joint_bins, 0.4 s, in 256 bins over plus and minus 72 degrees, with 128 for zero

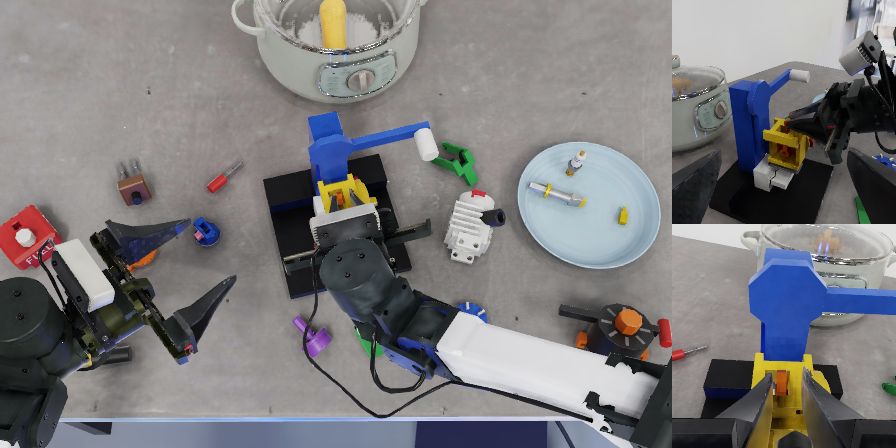R joints 54 95 52 17 39 14, 356 -11 150, 91 18 -38, 22 -97 7, 16. L joints -10 48 23 16 42 6, 264 139 222, 60 -79 -13, -79 -61 1, 80. Camera 2 6 878, 41 -1 -91, -2 -100 0

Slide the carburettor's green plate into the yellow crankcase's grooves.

141 120 125 106 138 148 49 128 128 128 128 128 128 231
